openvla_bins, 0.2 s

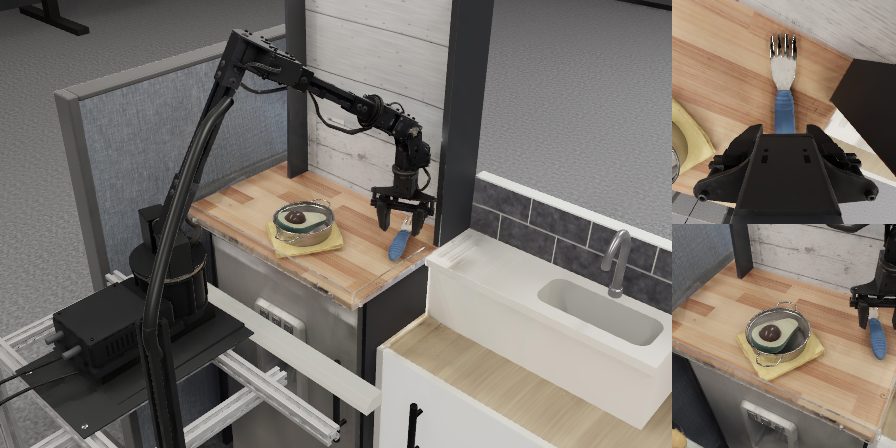R 101 0 1184, -1 86 50, 94 18 -28, 41. Camera 657, 0 -85 -52

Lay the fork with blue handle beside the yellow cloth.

129 128 128 128 128 128 203
